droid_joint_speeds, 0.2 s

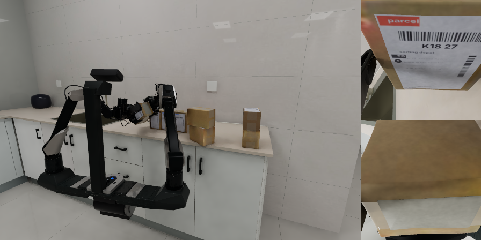R joints 26 128 -128 44 33 64, 432 -33 159, 31 76 -58, -27 -51 -82, 97. L joints -50 115 -59 -49 40 54, 404 26 136, 97 -19 -14, -22 -50 -84, 106. Camera -737 -523 371, 95 20 -22, 21 -98 0

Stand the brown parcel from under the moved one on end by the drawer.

[0.00, 0.00, 0.00, 0.00, 0.00, 0.00, 0.42, 0.03, 0.01, -0.08, 0.15, -0.08, -0.06, 0.00]
